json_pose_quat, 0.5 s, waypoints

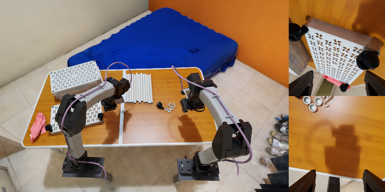R 275 -262 167, 9 2 -100, 25 -97 0, 54. L 320 222 130, 16 53 -83, -86 -33 -38, 61. Camera -137 -37 947, 53 2 -85, 2 -100 -1
{"right": {"position": [0.275, -0.262, 0.167], "rotation": [0.005, -0.991, -0.127, -0.047], "gripper": 0.054}, "left": {"position": [0.320, 0.222, 0.130], "rotation": [0.280, -0.813, 0.505, 0.078], "gripper": 0.061}}

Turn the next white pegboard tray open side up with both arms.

{"left": {"position": [0.357, 0.228, 0.136], "rotation": [0.316, -0.875, 0.365, 0.002], "gripper": 0.062}}
